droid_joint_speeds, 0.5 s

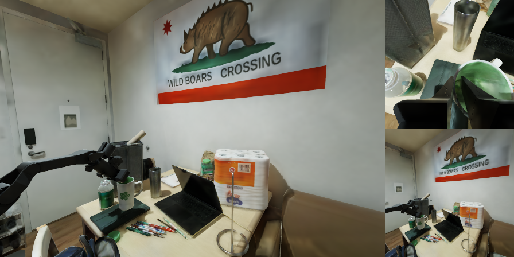R joints 20 131 127 -42 3 2, 573 204 206, 68 20 -71, 29 -96 0, 9. Camera 233 -622 558, 74 66 -10, 67 -75 -1

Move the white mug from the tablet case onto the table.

[0.01, 0.00, -0.01, 0.01, 0.01, 0.01, 1.00]
